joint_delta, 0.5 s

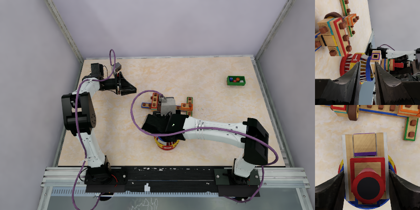R joints 72 98 81 -52 44 61, 206 15 153, 73 2 -69, 4 -100 1, 64. L joints 6 114 81 -33 78 -14, 393 179 166, 18 -97 -18, -14 -20 97, 22. Camera -157 25 959, 50 4 -87, 1 -100 -4

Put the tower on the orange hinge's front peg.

R488507601365459519486 L500500500500500500499
